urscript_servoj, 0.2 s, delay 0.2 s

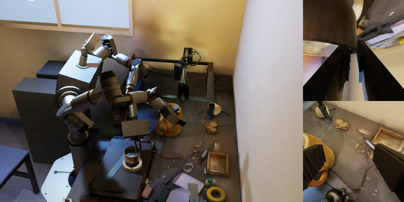R joints 60 51 -42 -94 90 32 58, 522 -161 236, 57 40 -72, 51 -86 -8, 72. L joints -29 110 17 -53 -68 24 128, 321 -333 142, 23 -77 -60, 96 28 0, 10. Camera 510 -1498 1265, -9 82 -56, 99 10 0
servoj([1.0391, 0.8951, -0.7359, -1.6406, 1.5667, 0.5589, 1.0143]) # right
rq_move(0) # right
servoj([-0.5036, 1.9159, 0.3005, -0.9293, -1.1901, 0.4188, 2.2358]) # left
rq_move(221) # left

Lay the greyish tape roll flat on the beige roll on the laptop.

servoj([-0.4965, 1.9216, 0.3102, -0.9134, -1.2017, 0.4072, 2.2518]) # left
rq_move(243) # left
